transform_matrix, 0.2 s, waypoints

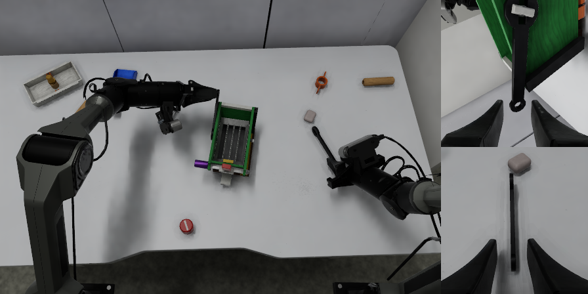R 330 -283 32, 66 32 -68, 42 -91 -2, 31. L 466 32 118, 17 -93 -32, 36 36 -86, 30. Camera 9 2 853, 40 0 -92, -1 -100 -1
right matrix: 0.625 0.420 0.658 0.330 0.275 -0.907 0.317 -0.283 0.731 -0.017 -0.683 0.032; gripper: 0.031
left matrix: -0.917 0.358 0.172 0.466 -0.033 0.364 -0.931 0.032 -0.396 -0.860 -0.322 0.118; gripper: 0.030

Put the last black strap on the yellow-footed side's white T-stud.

right matrix: 0.611 0.423 0.669 0.344 0.279 -0.906 0.318 -0.277 0.741 -0.008 -0.671 0.023
left matrix: -0.917 0.360 0.172 0.466 -0.032 0.363 -0.931 0.033 -0.398 -0.859 -0.322 0.117
